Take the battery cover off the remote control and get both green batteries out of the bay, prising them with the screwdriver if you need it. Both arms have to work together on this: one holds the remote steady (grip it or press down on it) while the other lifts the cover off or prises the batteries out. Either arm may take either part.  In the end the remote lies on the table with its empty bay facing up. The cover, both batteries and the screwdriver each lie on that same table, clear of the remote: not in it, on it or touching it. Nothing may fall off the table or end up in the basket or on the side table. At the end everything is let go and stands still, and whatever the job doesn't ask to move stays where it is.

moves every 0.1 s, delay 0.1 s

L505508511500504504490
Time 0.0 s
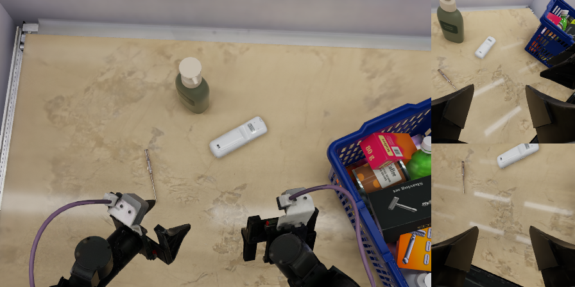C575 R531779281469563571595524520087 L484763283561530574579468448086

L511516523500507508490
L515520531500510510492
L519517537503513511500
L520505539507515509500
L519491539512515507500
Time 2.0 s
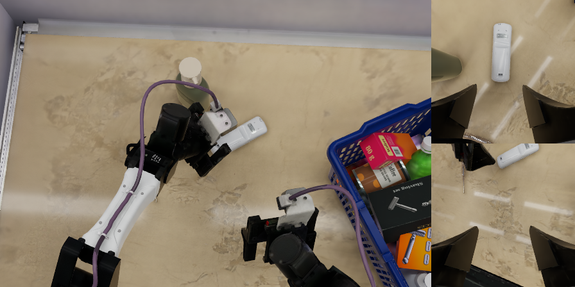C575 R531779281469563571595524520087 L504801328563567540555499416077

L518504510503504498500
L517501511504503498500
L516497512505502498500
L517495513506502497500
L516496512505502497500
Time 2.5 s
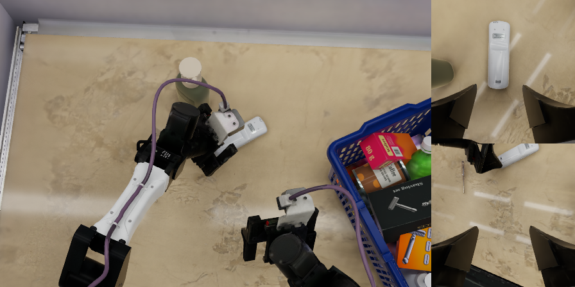C575 R531779281469563571595524520087 L508807330563568538553498415077

L515496512505502497500
L514496512504501497500
L515496512504501497500
L515495511504501498500
L513493510504501498500
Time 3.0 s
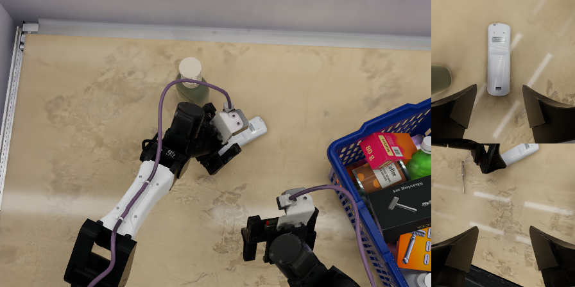C575 R531779281469563571595524520087 L510811331563568538552499415077

L511490509504501497500
L509489509504501497500
L509488509504501497500
L509489508504501497500
L508489508504501497500
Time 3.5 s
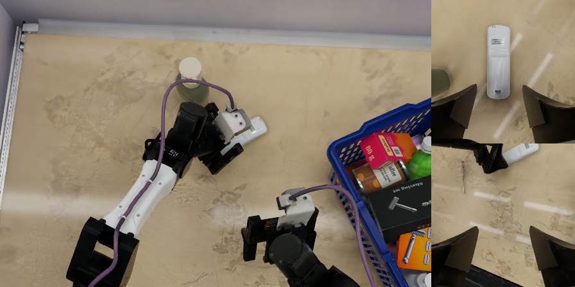C575 R531779281469563571595524520087 L511811332563568538552500415077

L508490507503501497500
L506493504
L504497501
L503501497
L502502497
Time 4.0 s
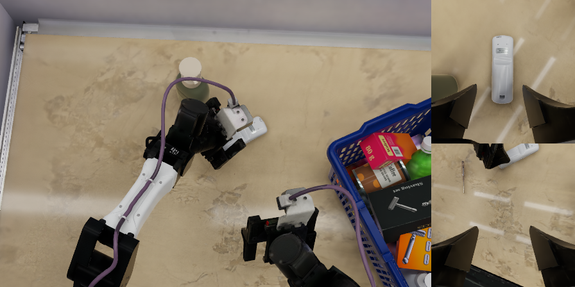C575 R531779281469563571595524520087 L512808334564565541552502415077

L501502497
L500501497
L500501498
hold
hold
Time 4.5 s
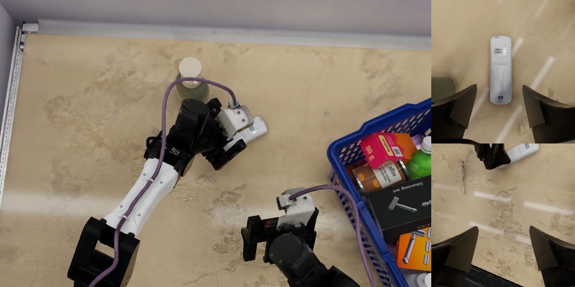C575 R531779281469563571595524520087 L513808334565565540551501414077

hold
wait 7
L503509502500499501493
L507515504500499501493
L508516505500499501495
L507518505
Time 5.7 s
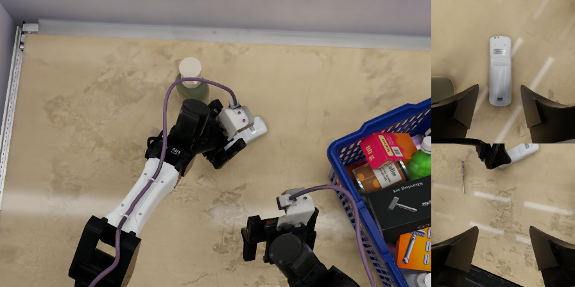C575 R531779281469563571595524520087 L514811334565565539551500414070

L506513507
L505507509503499500500
L504503509503498500500
L503503508503499500500
L503504507503499500500
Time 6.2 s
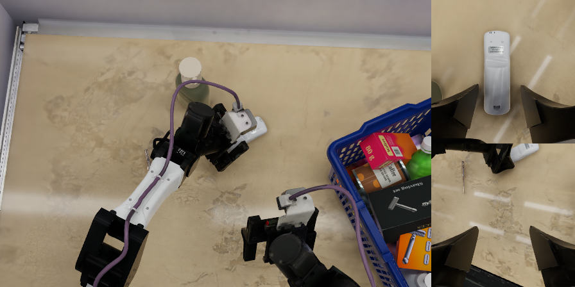C575 R531779281469563571595524520087 L515817334565566537551499414070

L503505507503499500500
L502508506
L502509505
L501507503
L501505502
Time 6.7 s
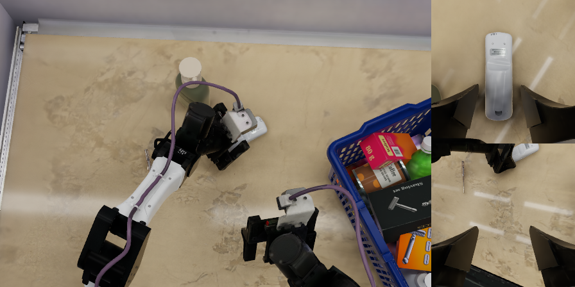C575 R531779281469563571595524520087 L516819335566565539551500414070

L500503502
L500504501
L500504501
L500504501
L499504500
L499503501
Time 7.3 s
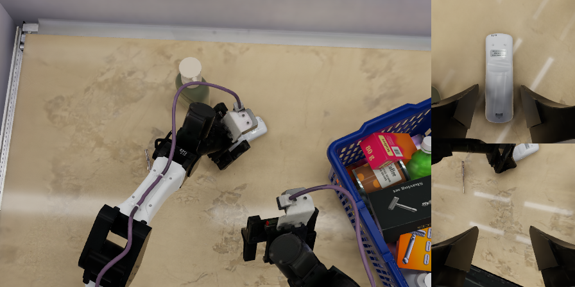C575 R531779281469563571595524520087 L516819335566564539551500414070

L498503500
L498503500
L498502499
L499502499
L499502499
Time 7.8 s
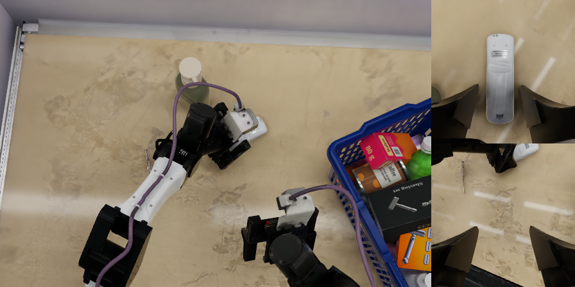C575 R531779281469563571595524520087 L516819336565564540552501414070

L499502499
L499502499
L499502499
L499502499
L499502499
L499502499
L499502499
L499502499
L499502499
L499502499
L499502499
L499502499
L499501499499500501460
L499500499499500501460
L499488497499500500460
L499477497499500500460
L496473483499499500460
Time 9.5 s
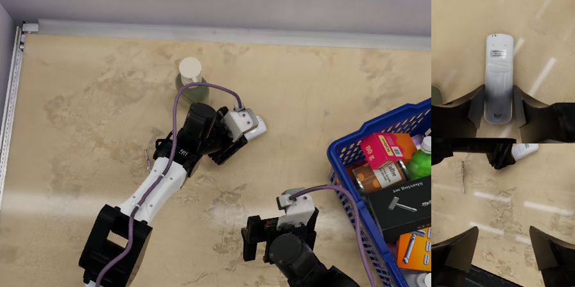C575 R531779281469563571595524520087 L516819336565564541552502415046

L492470469499498500460
L489471456500496500490
L491472452502496499490
L494472459504496498490
L496472465507495496490
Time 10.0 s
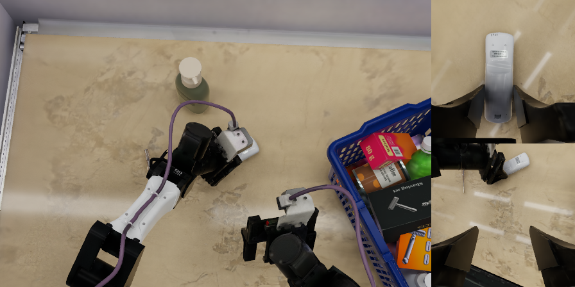C575 R531779281469563571595524520087 L511819321561570538554498416046

L495472468507495496490
L495472468508494495490
L496473468508495495490
L497474468508494495490
L498474473508495494490
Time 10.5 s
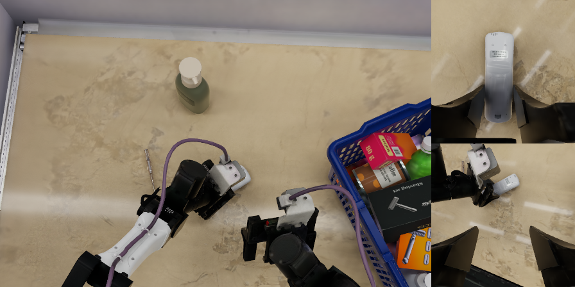C575 R531779281469563571595524520087 L507819302558571540559499419046

L501480483508495494490
L503487492508496494490
L506494503508497494490
L506502505507498495490
R501510500494505501489 L506501504505499495490
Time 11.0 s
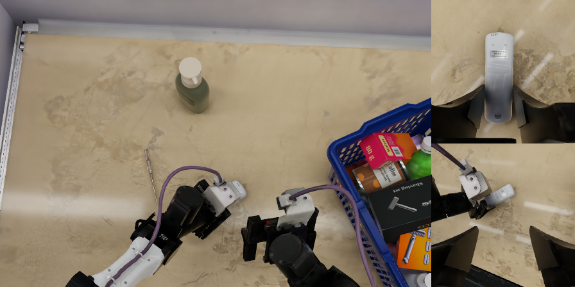C575 R531779281469563571595524520087 L505819294557568546562501421046

R502521500488510502489 L505501503503500497490
R503531500482515502492 L503501501502500498520
R504534500479518503500 L502501499501500499520
R503531500479519504500 L501500499500501500520
R502527500479519505500 L501498498
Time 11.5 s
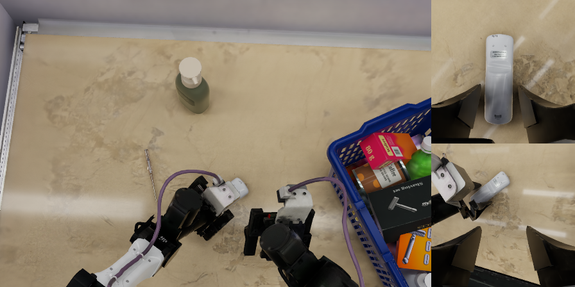C575 R532789280478574564597525505076 L506819295559565549563502422064

R500526501479520506500 L498488496
R499526502478520505500 L496478494
R498525504478520505500 L491471490
R496524506478520505500 L488464489
R495522509478520505500 L486461490503501498500
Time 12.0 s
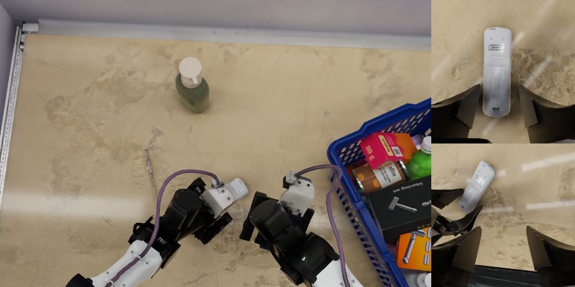C575 R531800282488587547594526477076 L504818293557568546563500422065

R493520510477519504500 L484462489505501497500
R490517514477519504500 L488471492504501497494
R489515515476519504500 L493478498504501497494
R488514517476519503500 L499481504504502497467
R488513517475519503500 L501483505505502497471
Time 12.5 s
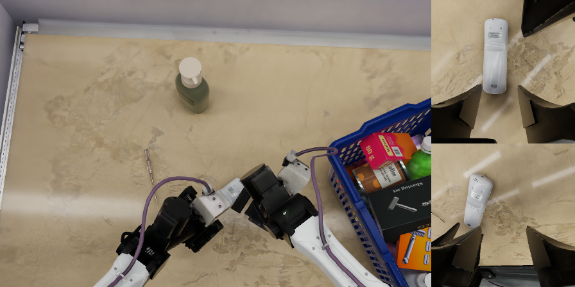C575 R526807290492596527585521451076 L500812288556569546563500423056

R489511515475518502500 L502482506505502496479
R491510509477517501500 L502481507506502496500
R495508503478515500500 L503482507506502496500
R499504494483511499500 L503485506505502497500
R501503493485509499500 L503491504503502498500
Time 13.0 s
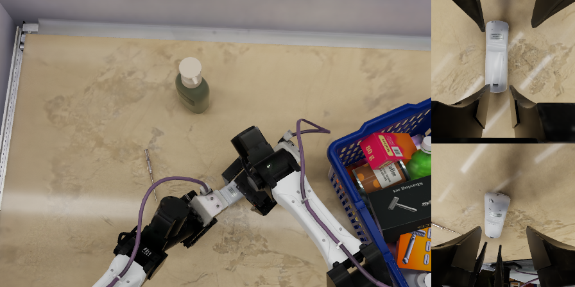C575 R519811300491599508573512433076 L499810288558567547563501422032

R502502494486508499500 L503496503
R500502498487507499500 L502497503
R501504499488507499500 L502497503
R502505496488507498500 L502497503
R503504494488507498500 L502497503
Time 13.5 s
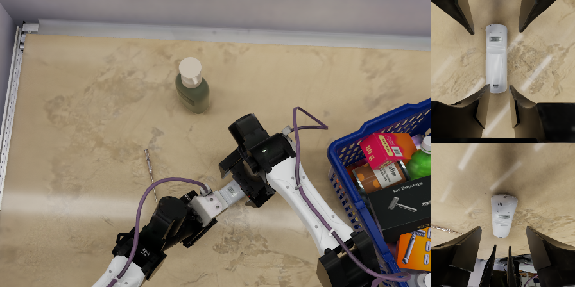C575 R517812303490599500568507427076 L499809288559566547561501421032

R502503496488507499500 L502497503
R503503494490506498500 L502497503
R505502492491504498500 L502498503
R506501489492503498500 L502498503
R505500490493503498500 L501499502
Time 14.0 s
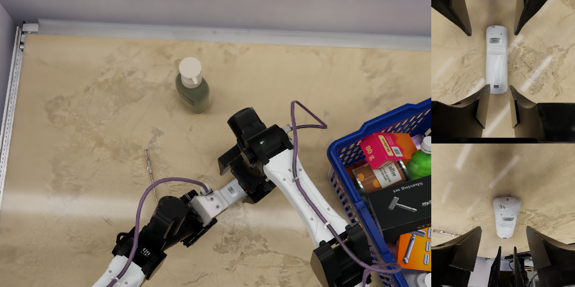C575 R516813305489599495565503424076 L500808289559565547561501421032

R505500492494503498500
R505500493495502498500 L499502500
R504501494495502498500 L499502499
R504502495497501499500 L499502499
R502501497 L499502499
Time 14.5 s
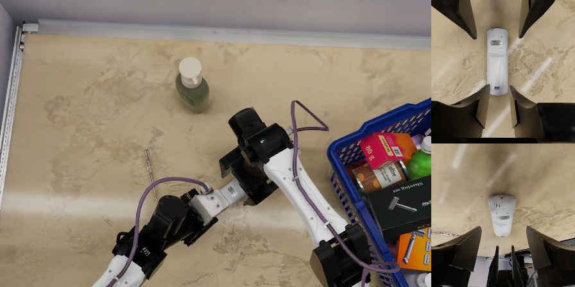C575 R517812303491599491563499423076 L500807289560565548561502421032

R501501498 L499502499
R501501498 L499502499
R501501498 L499502499
L499502499
R499498500 L499502499
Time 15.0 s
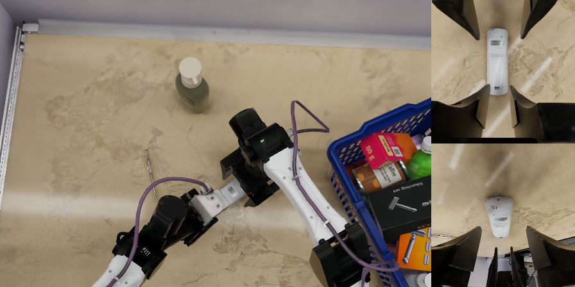C575 R517813302491599489563497422076 L500807289560565548561502421032

R499497501 L499502499
R499496502 L499502499
R498496502 L499502499
R498495503 L499502499
R498495503 L499502499
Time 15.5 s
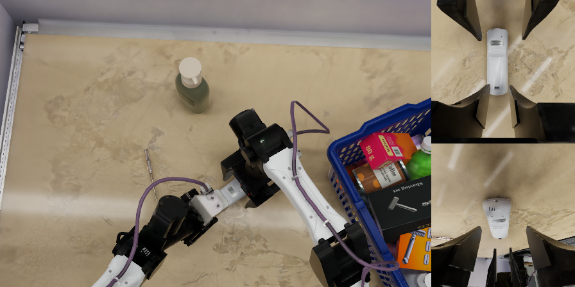C575 R518814302492599488563496422076 L500807289560565548561502421032

R498495502 L499502499
R499495502 L499502499
R499495502 L499502499
R499496501 L499502499
R499496501 L500502499
R499496501
R500496501
R500496500
R500497500
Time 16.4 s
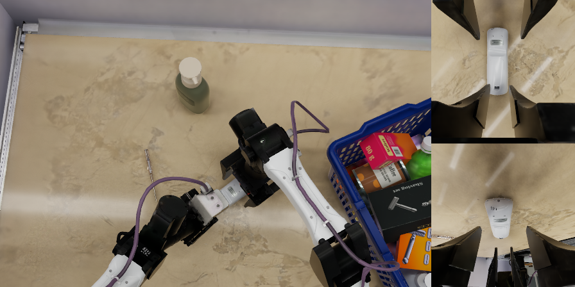C575 R517813302491599489563497422076 L500808289559565547561501421032

hold
hold
hold
hold
R494509499499501499494
R490515498499501499494
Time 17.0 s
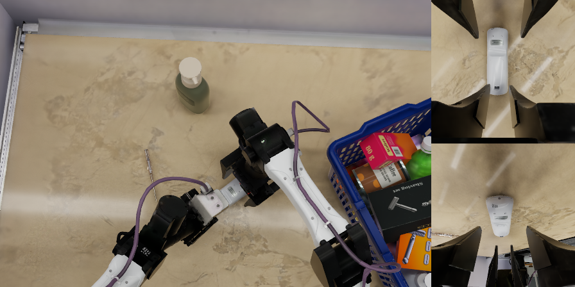C575 R517812303491599490563498422075 L500808289559565547561501421032

R490516499499502499495
R490521499
R492525498
R494529497
R496528496497501498500
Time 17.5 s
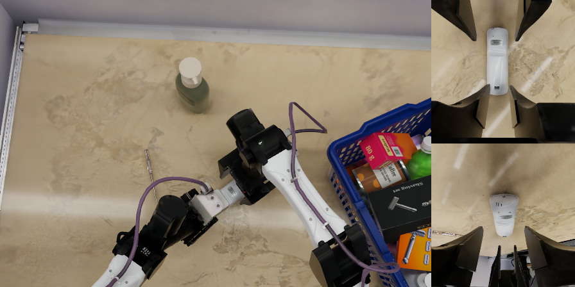C575 R515813303489599492562500422070 L500808289559565547561501421032

R497528496497501498500
R497527496497500498500
R498528496497500498500
R498527496497500498500
R498528495497500498500
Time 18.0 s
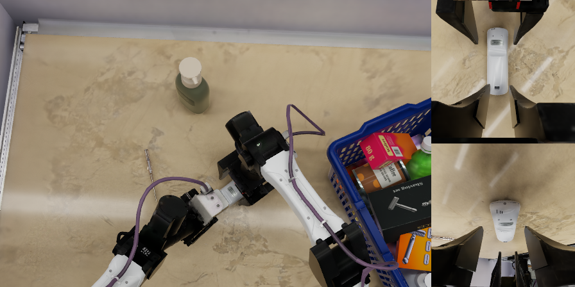C575 R515817303489599492562501421070 L500808289559565547561502421032

R498525495496500498500
R498522495496500498500
R498520495496500498500
R498520495496500498500
R498520495496500498500
R499519495497500498500
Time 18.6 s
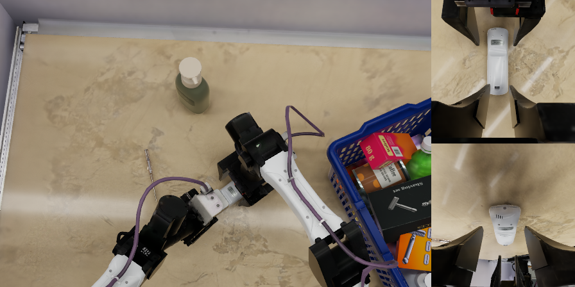C575 R515819303489599492562501421070 L500808289559565547561502421032

R499517496497500498500
R500509498
R501503499
hold
hold
